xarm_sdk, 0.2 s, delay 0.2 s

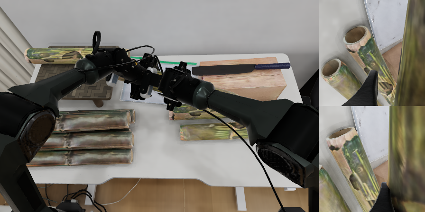R 397 -10 248, 52 -8 -85, 81 -28 52, 62. L 425 78 237, 31 -36 -88, 85 -31 43, 83. Camera 0 1 855, 47 7 -88, 3 -100 -6
right.set_servo_cartesian([397.3, -10.1, 247.8, 148.5, -5.0, 73.7])
right.set_gripper_position(531)
left.set_servo_cartesian([425.2, 77.7, 236.8, 153.9, 12.1, 64.0])
left.set_gripper_position(706)

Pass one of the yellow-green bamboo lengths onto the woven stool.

right.set_servo_cartesian([396.3, -10.5, 247.0, 148.6, -4.7, 73.7])
right.set_gripper_position(386)
left.set_servo_cartesian([428.0, 74.1, 242.7, 153.2, 12.6, 64.5])
left.set_gripper_position(385)
